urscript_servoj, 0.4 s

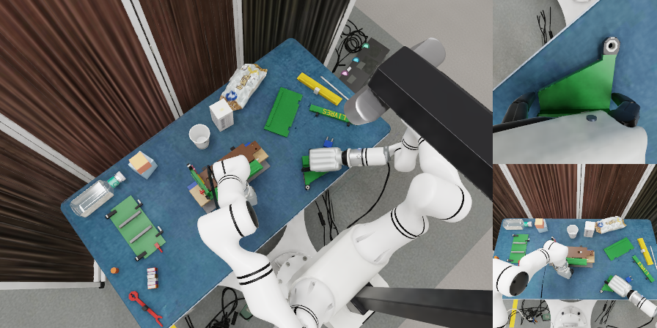R joints 39 -80 -26 -86 -88 70 -27, 278 -244 20, 0 0 -100, 59 81 0, 98, tips -7 44 130, -8 157 136, -15 88 81, -33 87 76, -52 92 73. L joints -111 -88 15 -57 -172 50 -359, 414 44 92, 80 -19 -57, -57 7 -82, 7, tips -7 83 134, -5 116 141, 6 89 89, 23 90 84, 42 97 82. Camera 139 207 1201, 26 -21 -94, -64 -77 0
servoj([0.6803, -1.4045, -0.4615, -1.5085, -1.5419, 1.2149, -0.4775]) # right
rq_move(12) # right
set_thumb([-0.007, 0.044, 0.130]) # right
set_index([-0.008, 0.157, 0.136]) # right
set_middle([-0.015, 0.088, 0.081]) # right
set_ring([-0.033, 0.087, 0.076]) # right
set_little([-0.052, 0.092, 0.073]) # right
servoj([-1.9379, -1.5369, 0.2582, -0.9880, -2.9952, 0.8764, -6.2678]) # left
rq_move(237) # left
set_thumb([-0.007, 0.083, 0.134]) # left
set_index([-0.005, 0.116, 0.141]) # left
set_middle([0.006, 0.089, 0.089]) # left
set_ring([0.023, 0.090, 0.084]) # left
set_little([0.042, 0.097, 0.082]) # left

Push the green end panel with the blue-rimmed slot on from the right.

servoj([0.6735, -1.4136, -0.4582, -1.5048, -1.5340, 1.2138, -0.4832]) # right
rq_move(15) # right
rq_move(255) # left
set_index([-0.005, 0.115, 0.141]) # left
